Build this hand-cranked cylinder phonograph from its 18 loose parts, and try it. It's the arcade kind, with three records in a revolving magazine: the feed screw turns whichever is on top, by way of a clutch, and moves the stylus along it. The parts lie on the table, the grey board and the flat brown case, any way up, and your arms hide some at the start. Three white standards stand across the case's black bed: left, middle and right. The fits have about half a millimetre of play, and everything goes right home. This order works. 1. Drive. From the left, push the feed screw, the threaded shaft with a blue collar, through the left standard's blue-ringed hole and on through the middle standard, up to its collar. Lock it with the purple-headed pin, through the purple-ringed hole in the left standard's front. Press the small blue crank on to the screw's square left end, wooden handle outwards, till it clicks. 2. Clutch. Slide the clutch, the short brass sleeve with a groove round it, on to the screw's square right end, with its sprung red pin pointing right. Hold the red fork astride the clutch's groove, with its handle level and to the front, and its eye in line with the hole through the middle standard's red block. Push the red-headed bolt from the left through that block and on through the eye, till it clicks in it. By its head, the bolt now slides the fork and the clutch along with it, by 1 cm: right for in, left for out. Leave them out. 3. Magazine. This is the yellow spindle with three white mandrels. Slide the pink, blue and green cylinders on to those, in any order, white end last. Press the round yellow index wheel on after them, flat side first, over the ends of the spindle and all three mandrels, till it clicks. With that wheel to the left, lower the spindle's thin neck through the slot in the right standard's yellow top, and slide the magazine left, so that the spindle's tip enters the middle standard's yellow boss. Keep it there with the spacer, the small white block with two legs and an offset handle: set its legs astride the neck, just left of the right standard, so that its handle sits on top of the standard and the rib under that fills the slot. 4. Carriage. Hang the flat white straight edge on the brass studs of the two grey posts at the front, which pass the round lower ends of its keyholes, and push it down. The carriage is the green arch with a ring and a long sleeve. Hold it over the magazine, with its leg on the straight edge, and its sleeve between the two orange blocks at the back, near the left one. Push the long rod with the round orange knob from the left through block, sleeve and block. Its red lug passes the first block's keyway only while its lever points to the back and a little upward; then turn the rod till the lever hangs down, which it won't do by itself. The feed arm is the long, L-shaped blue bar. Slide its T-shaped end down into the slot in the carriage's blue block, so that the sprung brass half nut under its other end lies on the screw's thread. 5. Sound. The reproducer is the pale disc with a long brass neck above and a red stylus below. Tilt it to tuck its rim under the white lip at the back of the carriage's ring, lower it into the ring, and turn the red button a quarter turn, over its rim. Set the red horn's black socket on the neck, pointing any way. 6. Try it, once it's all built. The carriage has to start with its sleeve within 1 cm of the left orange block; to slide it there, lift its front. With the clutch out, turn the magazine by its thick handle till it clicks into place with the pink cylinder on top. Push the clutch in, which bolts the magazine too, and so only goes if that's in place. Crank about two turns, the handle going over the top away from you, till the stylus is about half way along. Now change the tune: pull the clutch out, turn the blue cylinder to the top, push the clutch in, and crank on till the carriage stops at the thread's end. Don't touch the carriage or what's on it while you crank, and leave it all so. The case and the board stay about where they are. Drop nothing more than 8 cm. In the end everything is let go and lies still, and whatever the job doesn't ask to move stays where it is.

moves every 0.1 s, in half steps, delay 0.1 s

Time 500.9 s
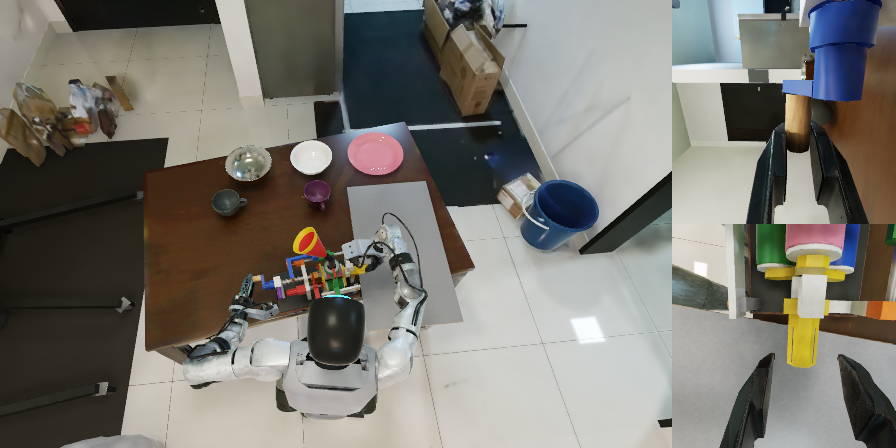C559 R525782380464593492477500597049e550734339 L440776369519501598498600499018e423741295

L500498500500500500511
hold
hold
hold
hold
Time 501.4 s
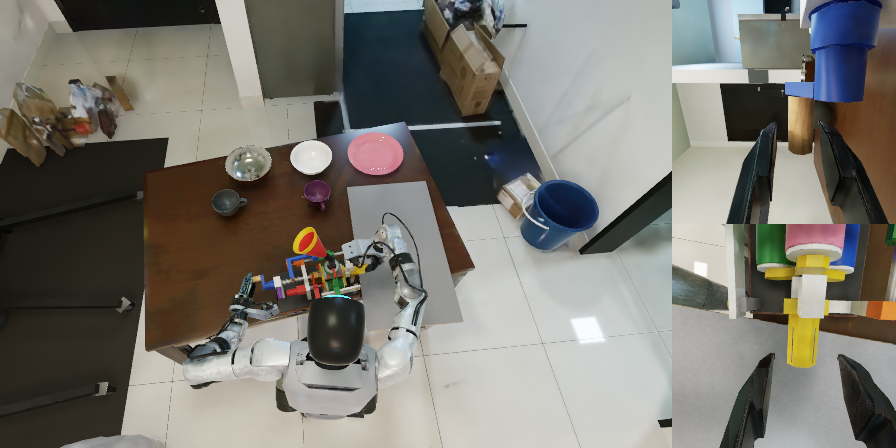C559 R525782380464593492477500597049e550734339 L440776369519501598498600499031e423741295

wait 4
L497500480
L494500460
L503500440
L517500431506500500500
L522498447506502500500
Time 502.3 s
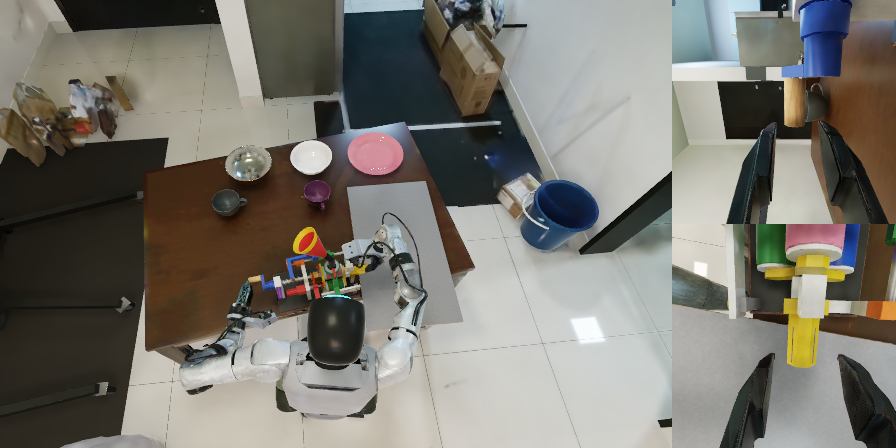C559 R525782380464593492477500597049e550734339 L439777361517502598498600498031e423739291

L536504450508502500500
L550510446508502500500
L559516437508500502500
L544510456
L555512467506500502500
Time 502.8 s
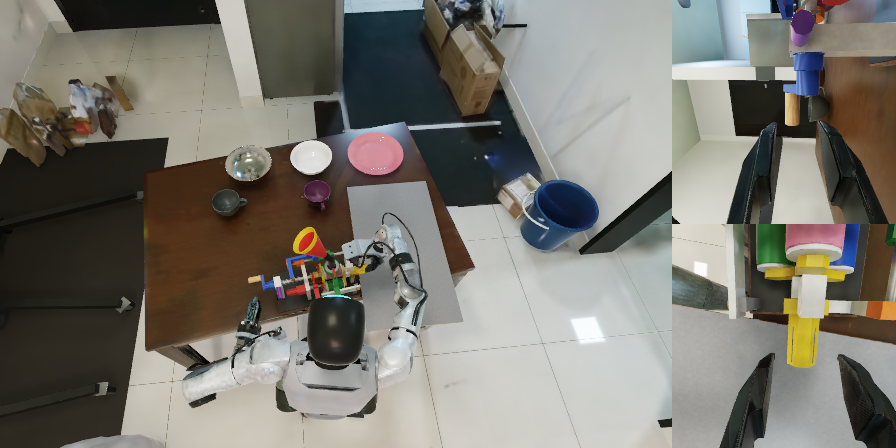C559 R525782380464593492477500597049e550734339 L447778350517497599497600504031e425743285

L567518471506500500500
L579524468506500500500
L557518475
L550518490504504504500
L548516500
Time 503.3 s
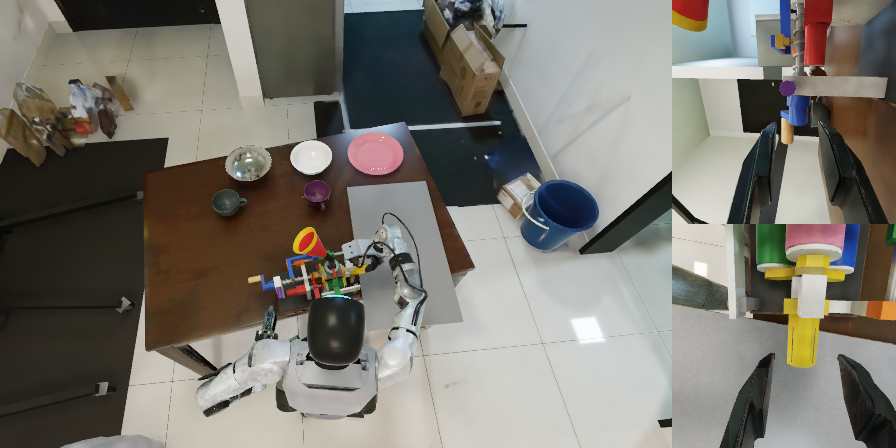C559 R525782380464593492477500597049e550734339 L458781345514492599497600509031e431751281

L552518502502502502500
L544516498502502502500
L536514496
L528512501
L526508505
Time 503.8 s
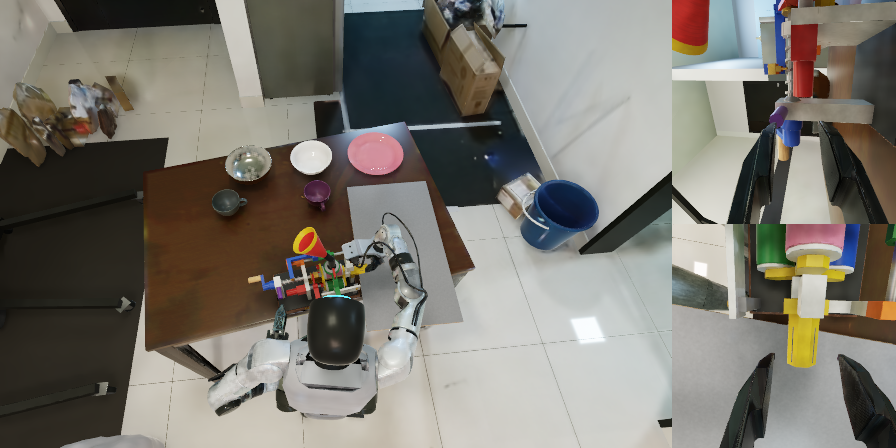C559 R525782380464593492477500597049e550734339 L465783347514489598495599512031e436758283

L524508505500502498500
L524508505
L522508505
L522506505
L520506499
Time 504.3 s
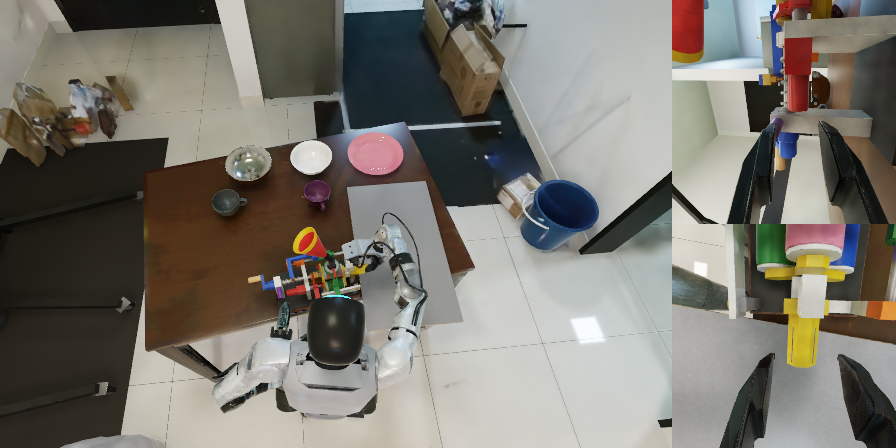C559 R525782380464593492477500597049e550734339 L467784350513488598495599512031e438760284

L518504495
L516502493
L516502493
L516502493
L516502493
L512500495
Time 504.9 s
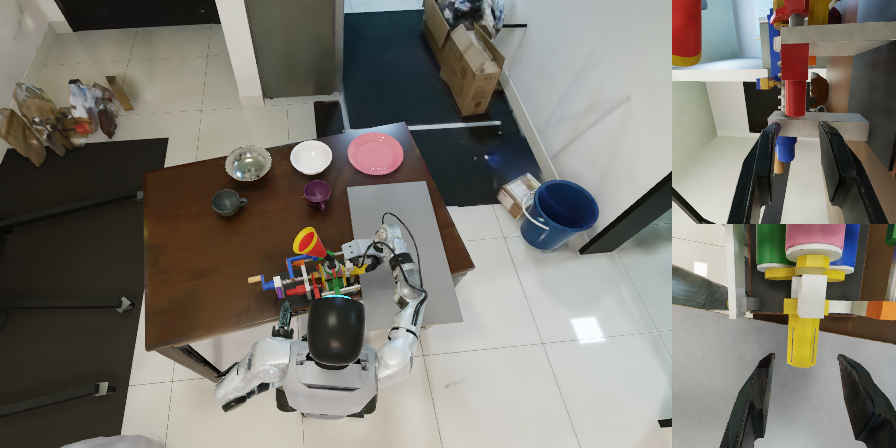C559 R525782380464593492477500597049e550734339 L468785350514489598495599512031e438761285

L508500498
L504500498
hold
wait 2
L503498514502500500500
L505496528
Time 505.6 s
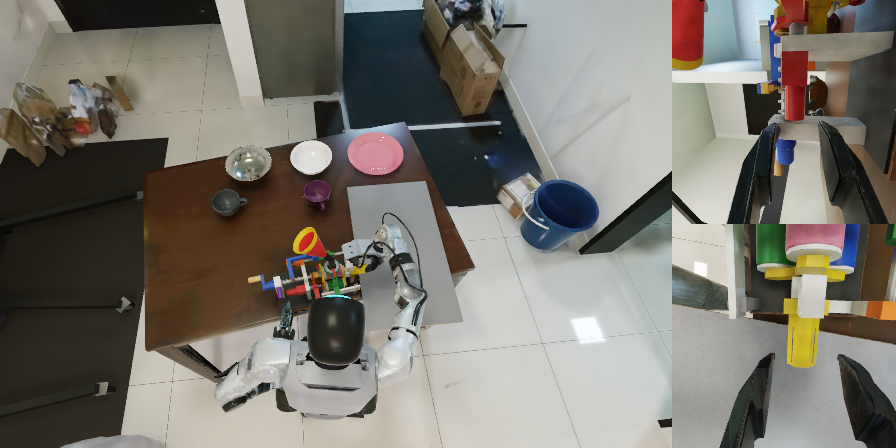C559 R525782380464593492477500597049e550734339 L470785350515489598495599512031e439761285

L506496536
L501498532
L497498528
L497500524
L497500520
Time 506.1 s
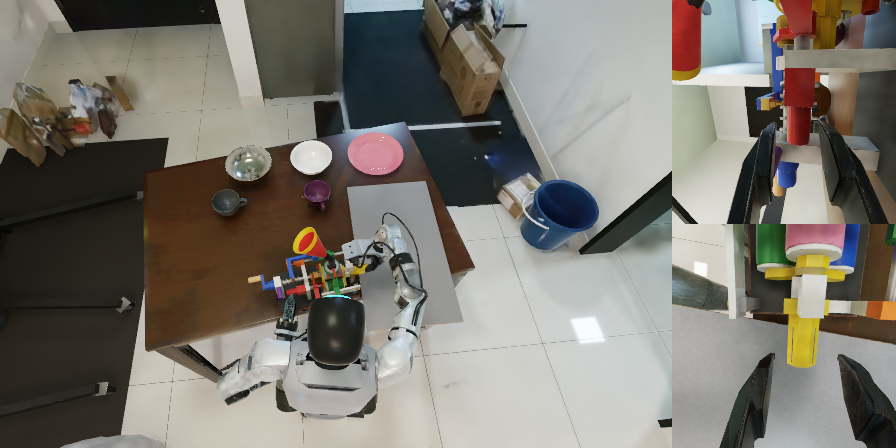C559 R525782380464593492477500597049e550734339 L472784356516487598496599513031e439762289

L495500520
L495500520
L495500520
L495502516
L492502510
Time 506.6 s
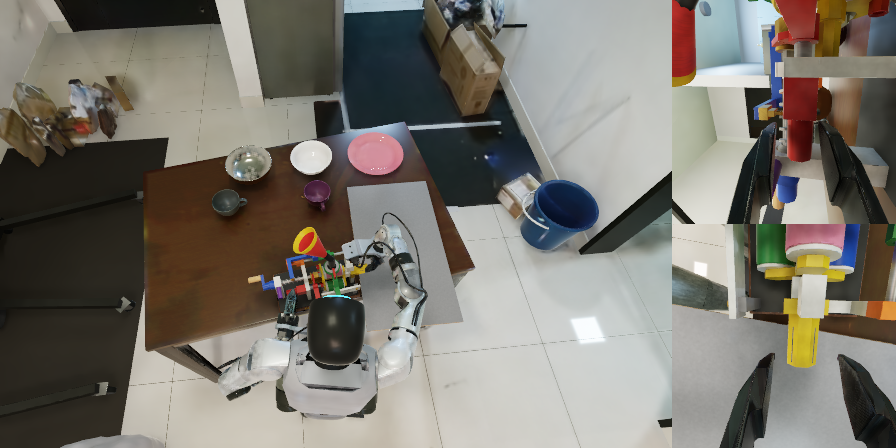C559 R525782380464593492477500597049e550734339 L472783359516488598496599513031e440763291

L492502506
L492502506
L494502504
L494500504
L496500504
L496500502
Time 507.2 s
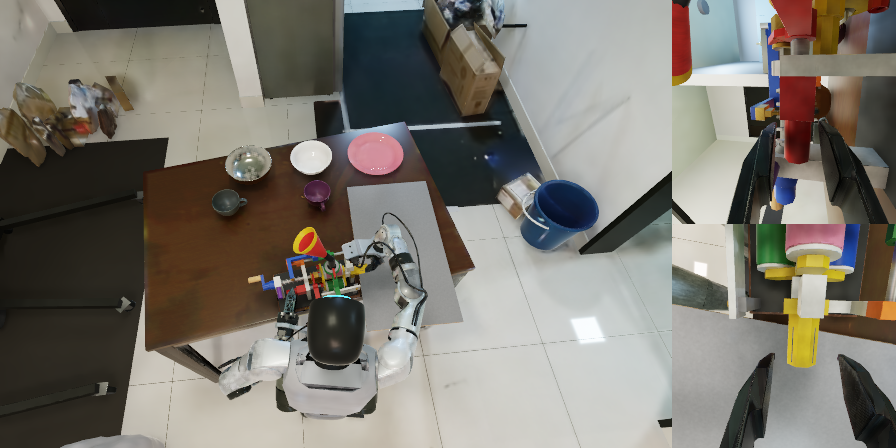C559 R525782380464593492477500597049e550734339 L472784360515488598495599513031e440763292

hold
hold
L500500500500502500476
L500498500500502500476
L500498500500502500488
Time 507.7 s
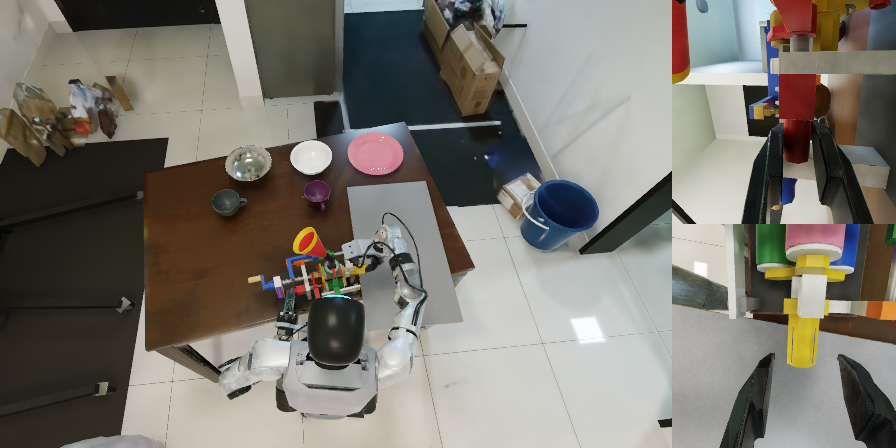C559 R525782380464593492477500597049e550734339 L471784360515488598495599512019e440763292

L500498500500500500490
L500500500500500500490
L500500500502500500490
hold
hold
hold
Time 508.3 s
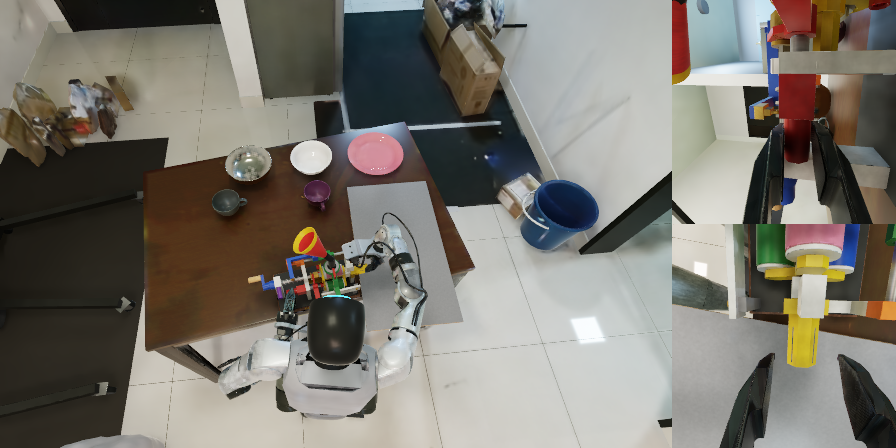C559 R525782380464593492477500597049e550734339 L471784360515488598495599513019e440763292

hold
L496502500500498502490
L492502498
L486504499498496504490
L480506499498496504490
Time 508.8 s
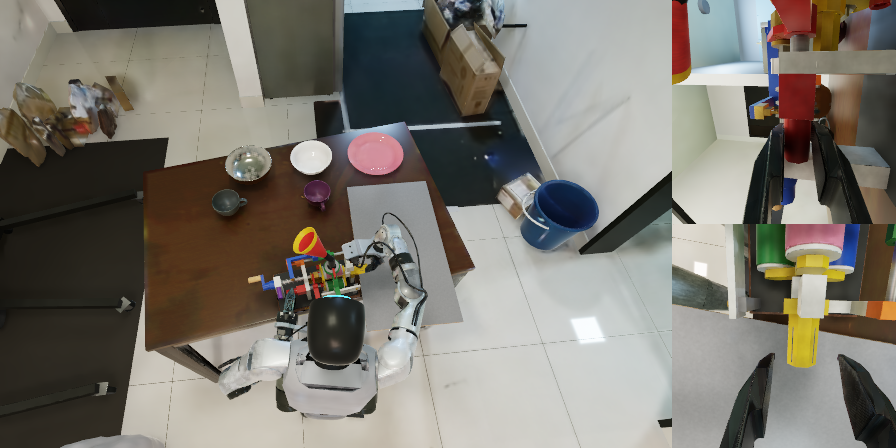C559 R525782380464593492477500597049e550734339 L471784360515488598495599513019e440763292

L478506499496494504490
L480506499496494504490
L480506499496494504490
L480506499496496504490
L480506499
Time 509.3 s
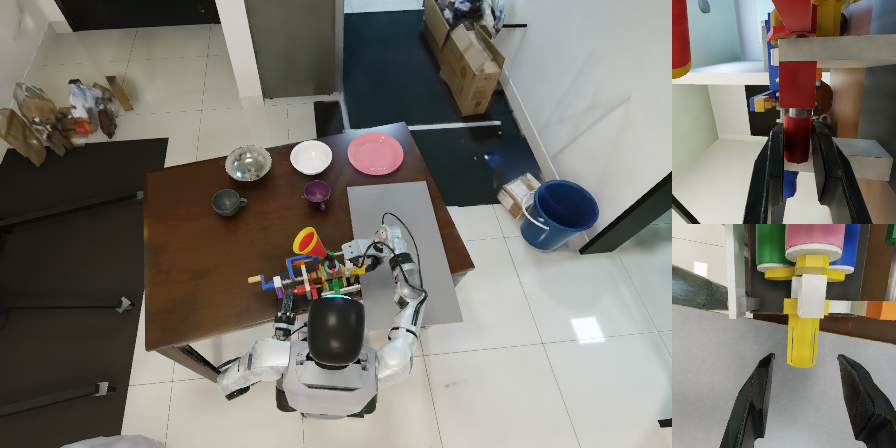C559 R525782380464593492477500597049e550734339 L469783360515488598494599513019e439762291

L482506499
L484506499
L484506501
L490502500500498502490
L496500500500500500490
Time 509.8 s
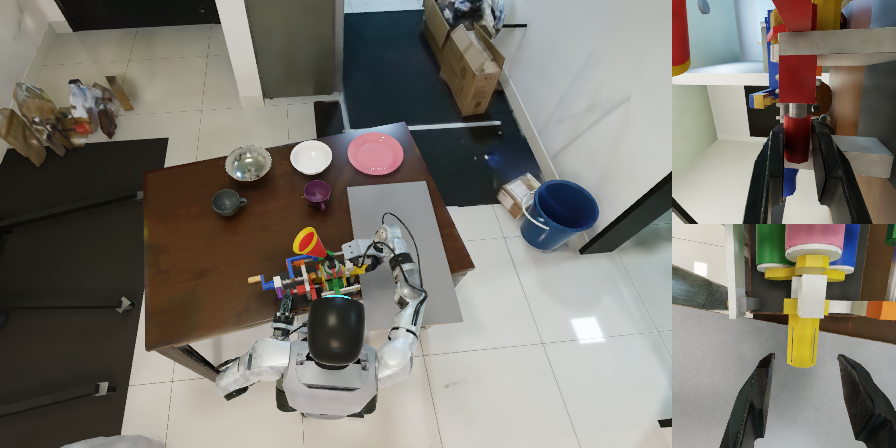C559 R525782380464593492477500597049e550734339 L469784360515488598495599513019e438762291

L498500498
L500500498
hold
hold
hold
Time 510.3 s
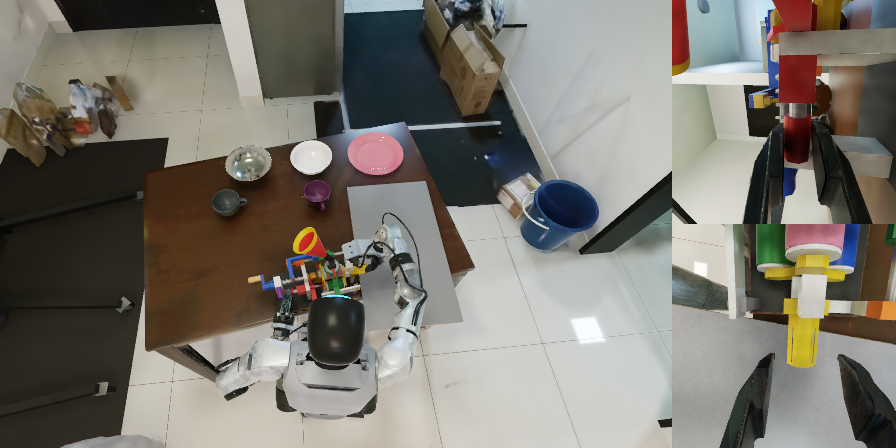C559 R525782380464593492477500597049e550734339 L469784360515488598495599513019e438762291

hold
R496514498
R492528496498500500500
R492538496
R496538496
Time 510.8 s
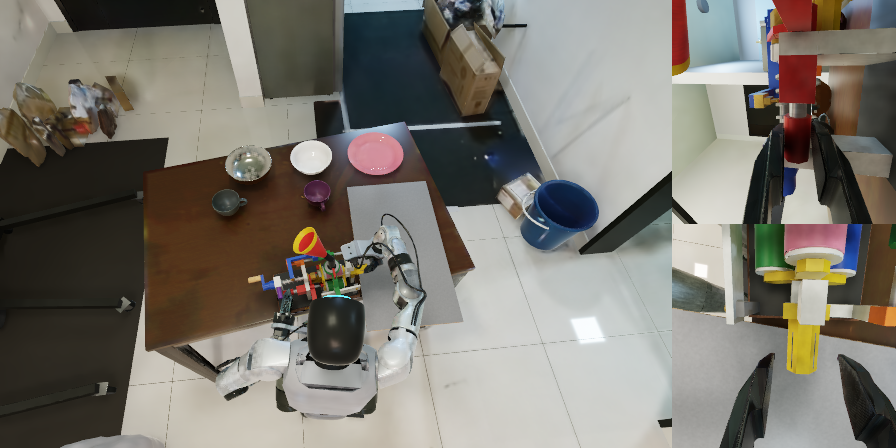C559 R524784379464593491477500597049e549735339 L469784360515488598495599513019e438762291

R500532498
R500526498
R500524498
R500524496
R502524496
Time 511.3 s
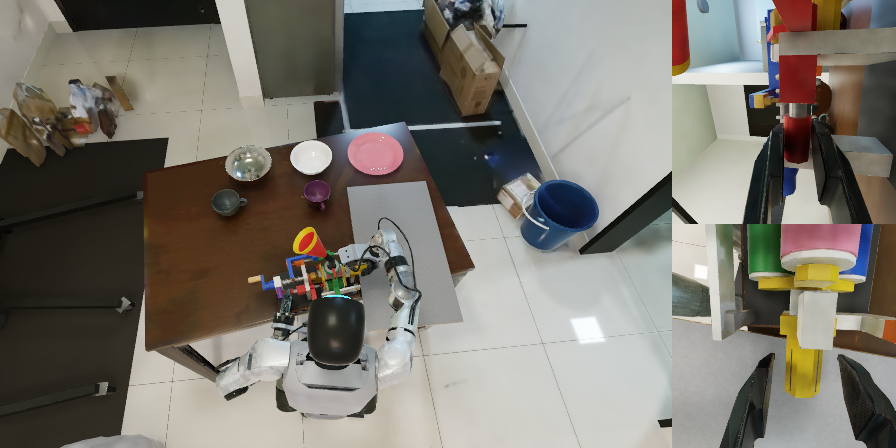C559 R522789379463593491478500597049e547738339 L469784360515488598495599513019e438762291

R500524496
R502518496
R504512496
R504508496e492498502
R504508496e492498502
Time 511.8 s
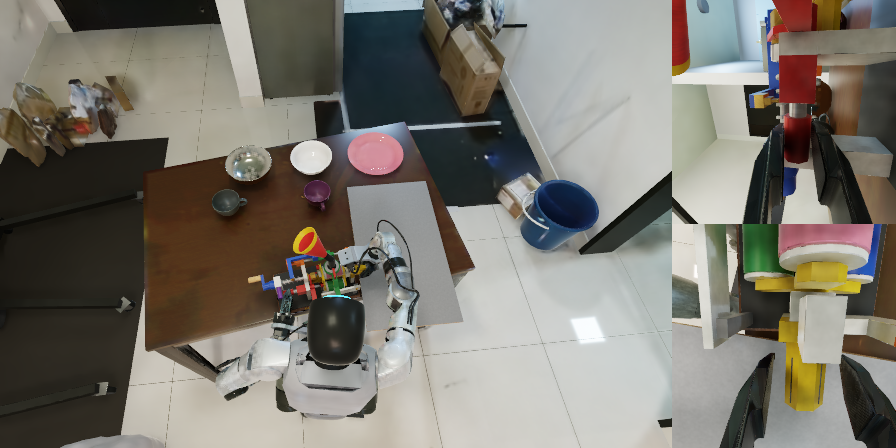C559 R522792379464593491478500598049e546739339 L469784360515488598495599513019e438762291

R502504498e490498502
hold
hold
R500500500498500498467
R500500500498500498467
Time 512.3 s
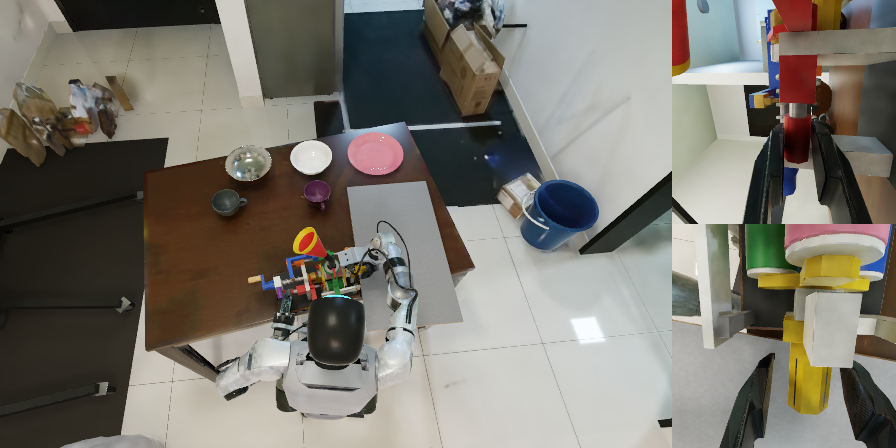C559 R522793379464593491477501597042e545739339 L469784360515488598495599513019e438762291

R500500500500500500480
R502500502500500500490
R502500500500500500490
R504500502500500500490
hold
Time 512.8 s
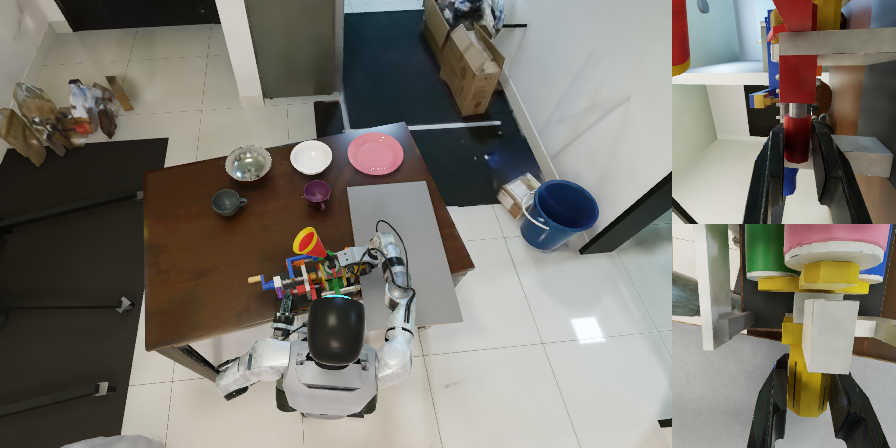C559 R522793379465593490477502597027e544739339 L469784360515488598495599513019e438762291

hold
hold
hold
R500500500506500500490
R500500502510500502490
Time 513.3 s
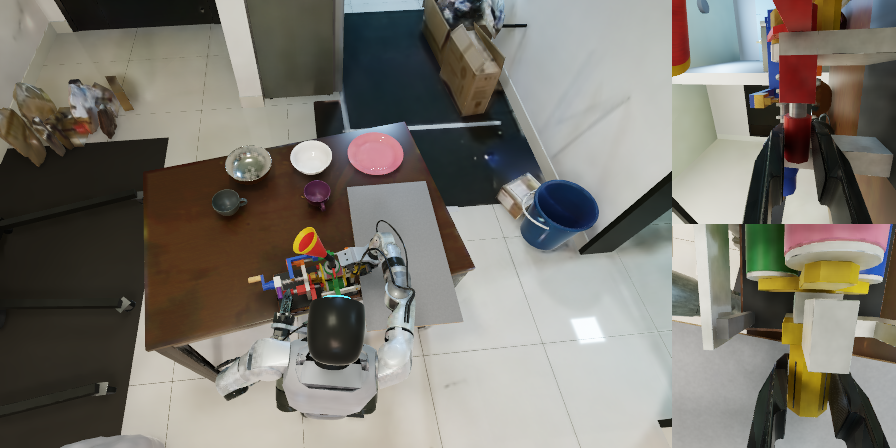C559 R522793379464593490477501597027e545739339 L469784360515488598495599513019e438762291

R498500502518500503490
R498500504524502505490
R494500502532500507490
R494498504536500508490
R494498504540500508490
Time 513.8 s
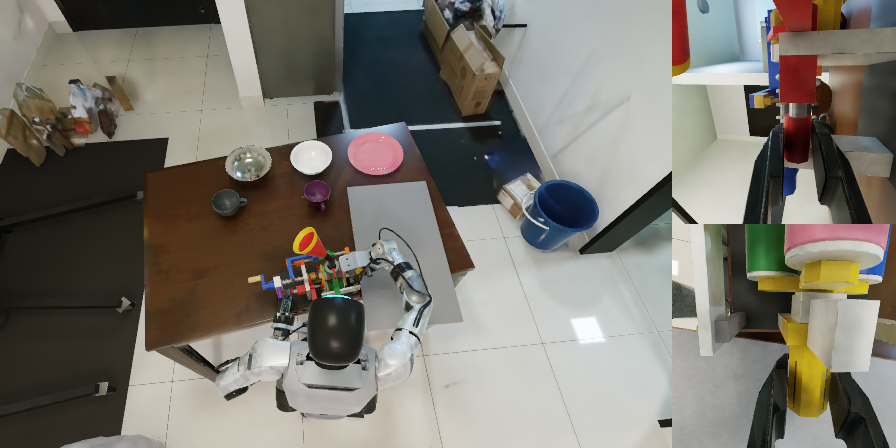C559 R522793379460591506477484596027e556738335 L469784360515488598495599513019e438762291

R494498506541500510490
R494496506542500510490
R494496506542500510490
R496494506544500510490
R494494506544500510490
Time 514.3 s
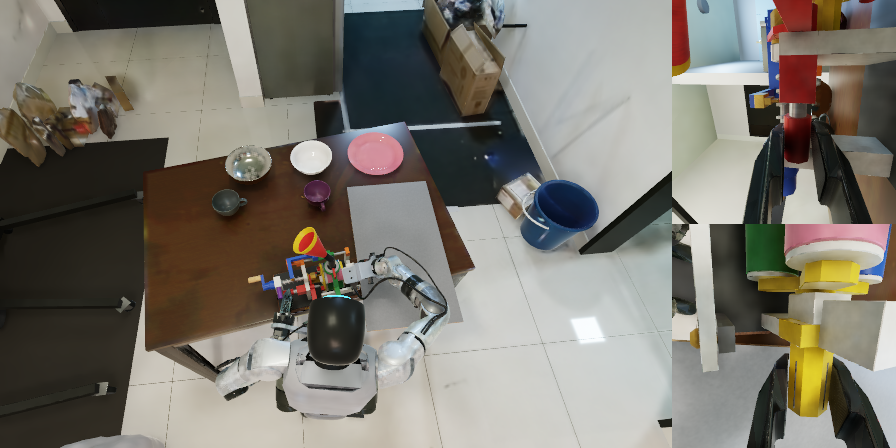C559 R522792380454583531480456588027e566739329 L469784360515488598495599513019e438762291

R494494506544500510490
R496494506542500510490
R496492506544500510490
R496492506544500510490
R496492504544500510490
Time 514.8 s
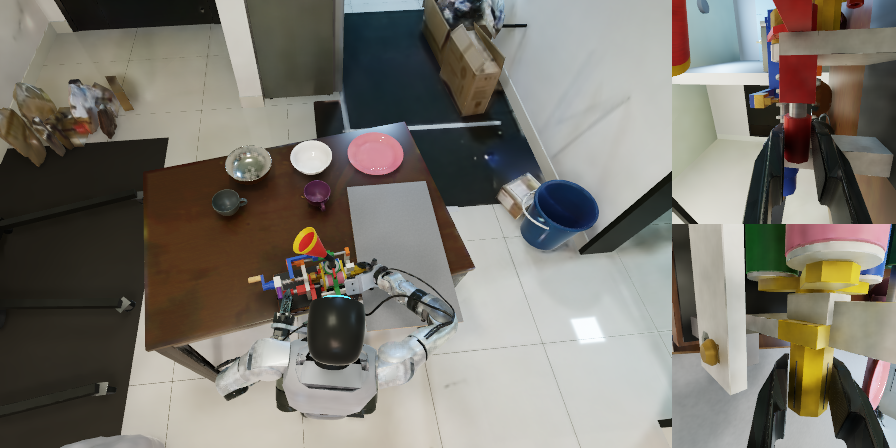C559 R521792382448563557485427567027e571743322 L469784360515488598495599513019e438762291

R498492504545500512490
R498492504545500512490
R498492504542502510490
R498492504536502508490
R498494504530502507490
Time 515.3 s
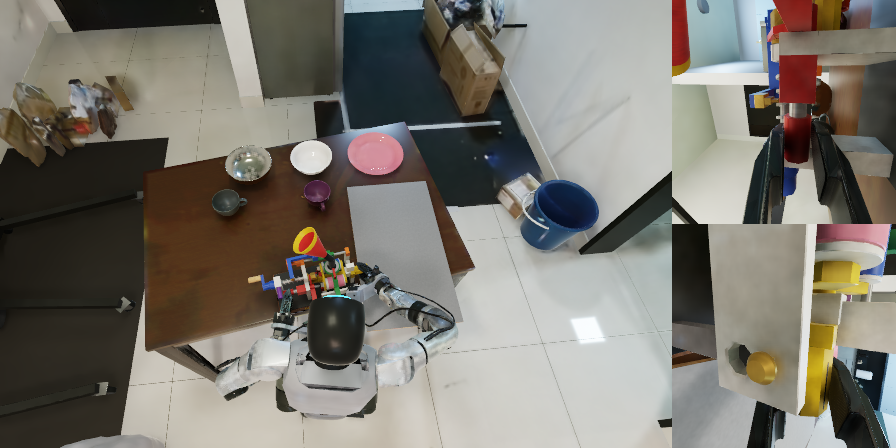C559 R521791382444538573492409541027e571748319 L469784360515488598495599513019e438762291

R498494502522500505490
R500496502518500505490
R498496502512500503490
R498498502506502502490
hold
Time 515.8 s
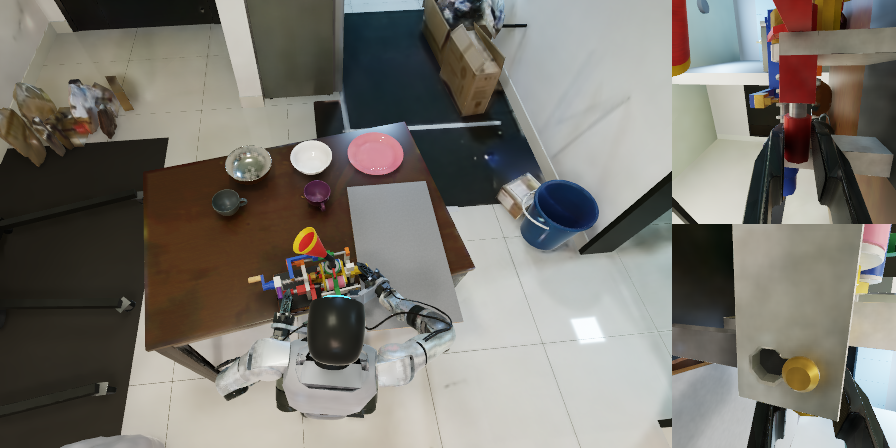C559 R521790383442526577494404528027e570750318 L469784360515488598495599513019e438762291

hold
R500498500502500500518
R500500500500500500518
R496500498500498502512
R494500498
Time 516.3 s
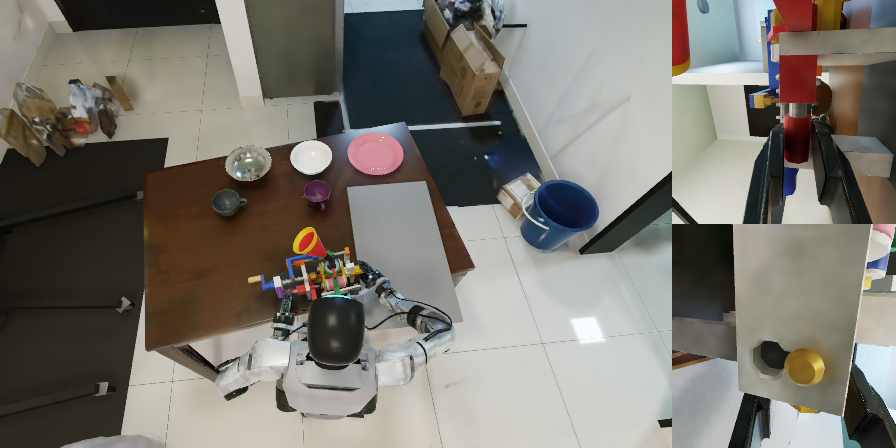C559 R522790383443526578494404528042e571750318 L469784360515488598495599513019e438762291

R498502498494498500500
R498502496488498499500
R498504496480500495500
R498500498474500495500
R500500500468500493500
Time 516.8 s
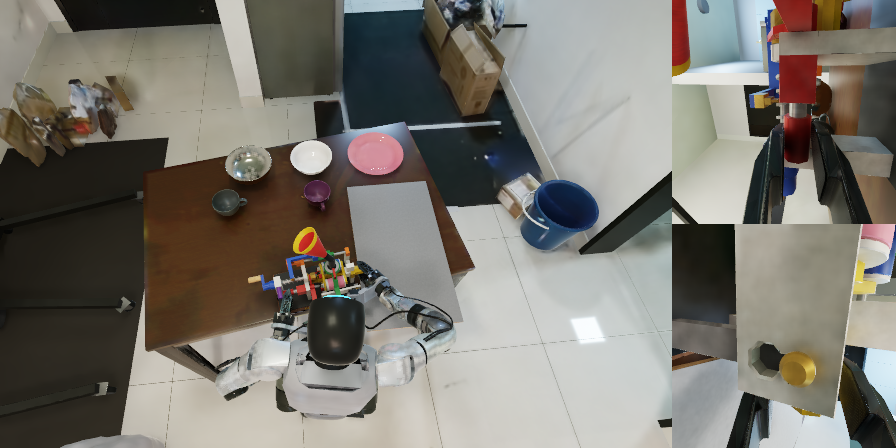C559 R521791382443533575491407535043e571749318 L469784360515488598495599513019e438762291

R500502498462500494500
R498504496458500494500
R498504494456502494500
R500504494456502492500
R500502494456502492500
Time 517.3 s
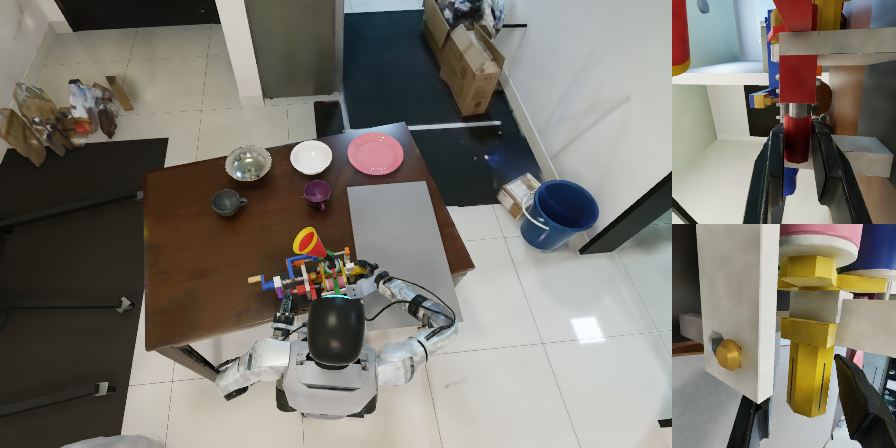C559 R522792382446557562485421560043e571744321 L469784360515488598495599513019e438762291

R500502496456502492500
R502502498458502492500
R504502498464502494500
R504500498470504495500
R502498500476502497500
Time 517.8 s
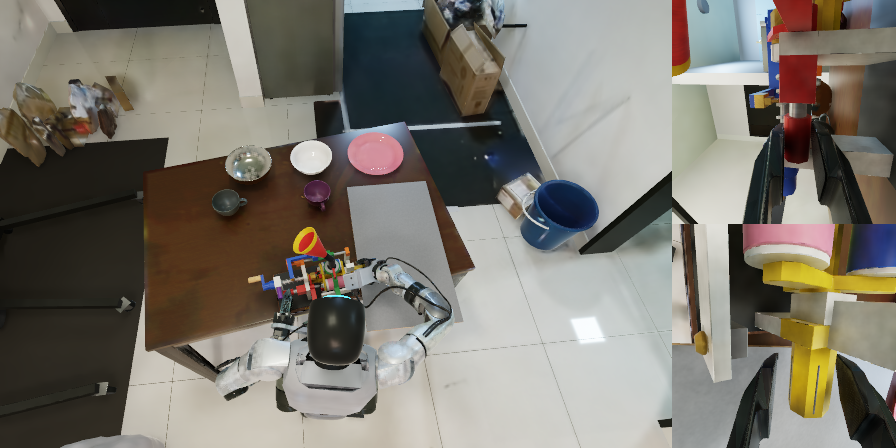C559 R522793381452577541480444580043e568741326 L469784360515488598495599513019e438762291

R500496500482502499500
R502496502490502500500
R500494502
R496492504
R494492504
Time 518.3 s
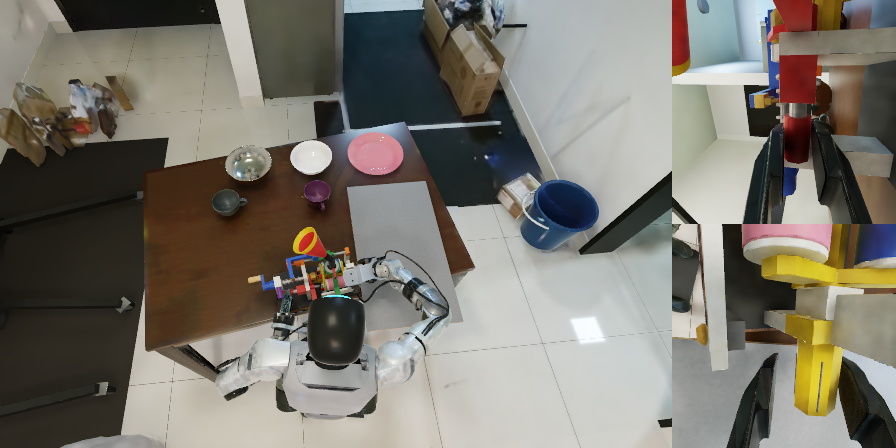C559 R523793380454582534479453586043e567740328 L469784360515488598495599513019e438762291

R496492504
R498494504
R498496502
hold
hold
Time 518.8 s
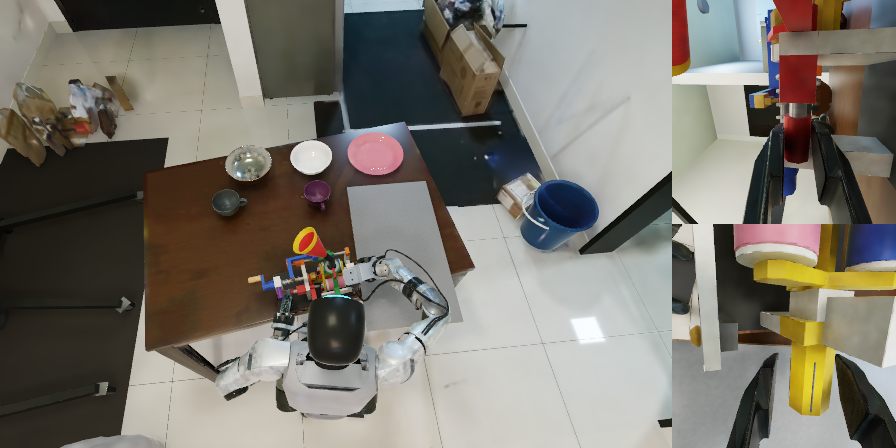C559 R522793380453582534480453586043e566740328 L469784360515488598495599513019e438762291

R500498500500500500472
R500498500500500500472
R500500500500500500484
R500500500500500500489
R500500500500500500489
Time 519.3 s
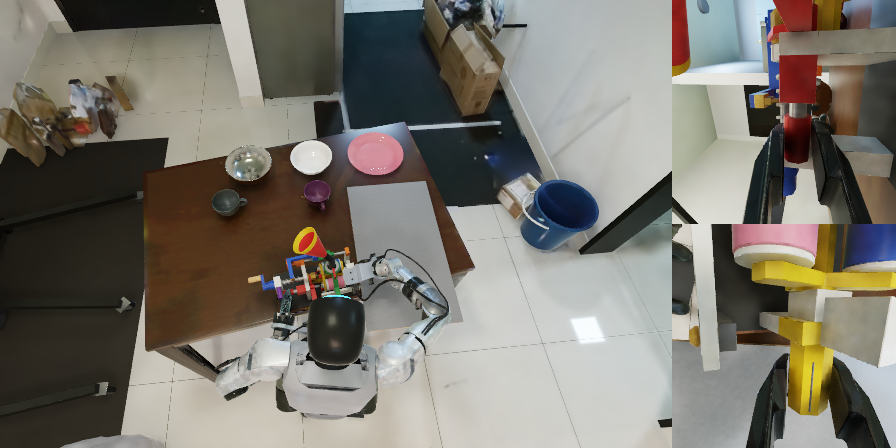C559 R522792381453582534480453586027e567740328 L469784360515488598495599513019e438762291

R500500500500500500489
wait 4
R500500500506500502490
R498498502512500503490
R498496502520500505490
R498496504526502507490
R496496504534500508490
R496494504539500510490
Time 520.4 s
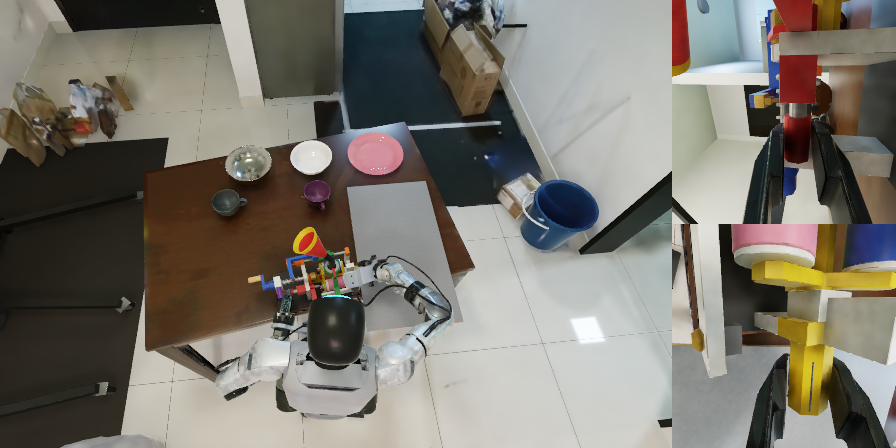C559 R522792381451575543482442580027e569741326 L469784360515488598495599513019e438762291

R496494504543500512490
R496494504545500512490
R496492504547500512490
R498492504547500512490
R498492504547500512490
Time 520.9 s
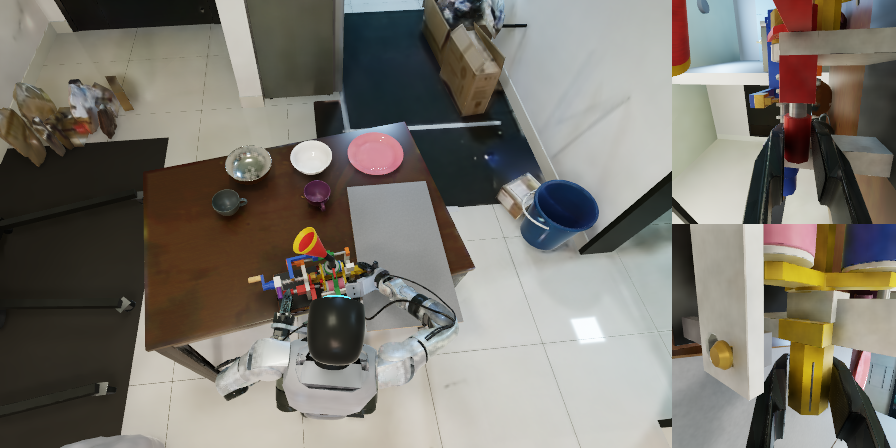C559 R522791382446554564488419558027e571745321 L469783360515488598495599513019e438762291

R498492502544500510490
R498494502538500508490
R498494502534500508490
R498496500526498507490
R500496500520500505490
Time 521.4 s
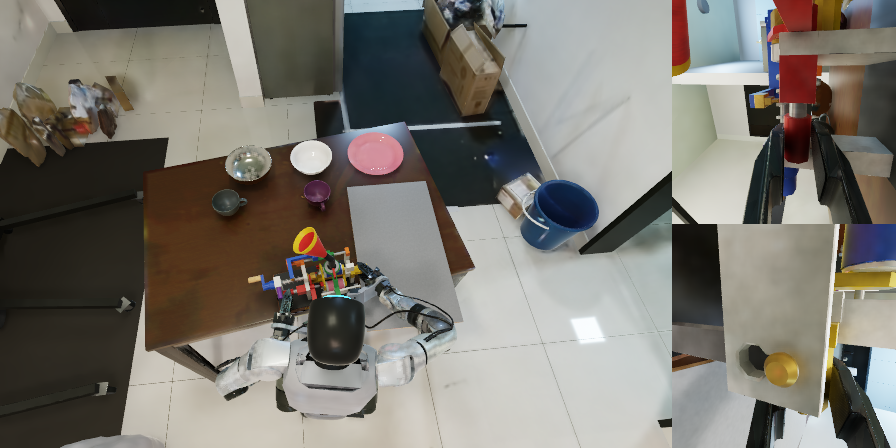C559 R521790383443531576494406533027e571749318 L469783360515488598495599513019e438762291

R498498500512500501490
R498498500506500502490
hold
hold
hold
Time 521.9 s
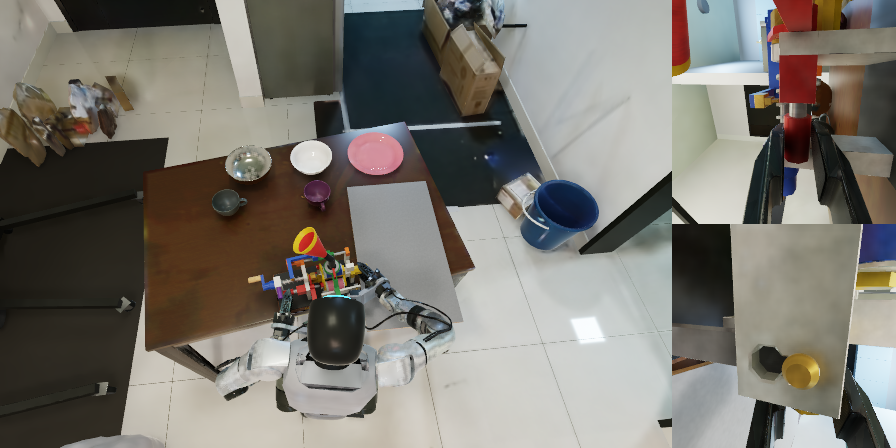C559 R521790383442526577495404528027e570751318 L469783360515488598495599513019e438762291

R500500500500500500490
R500500500500500500517
R498500500500500500517
R500500500500500500512
R500504498
R500504496
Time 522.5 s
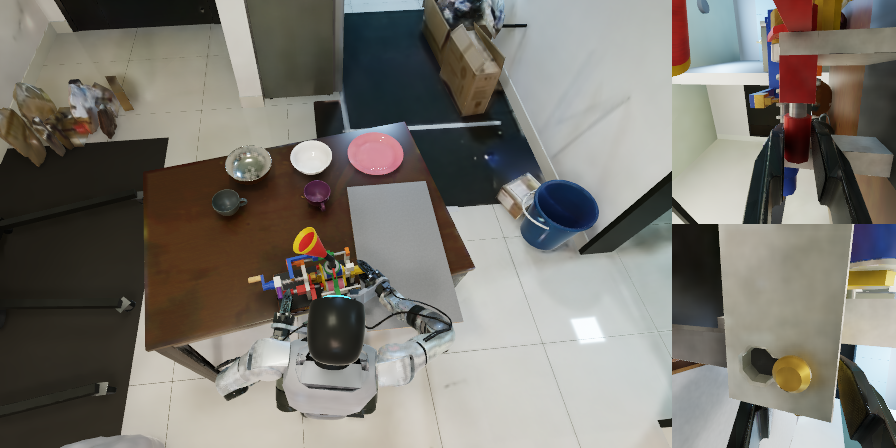C559 R521789383442525578496404528043e570751318 L469783360515488598495599513019e438762291

R500504496
R500504498
R500504496
R500504496
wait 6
L506496500502502498490
L512494499502504496490
L520494501502506494490
L526492501504508494490
L532490501504510492490
L534490500504510492490
L534488502504510492490
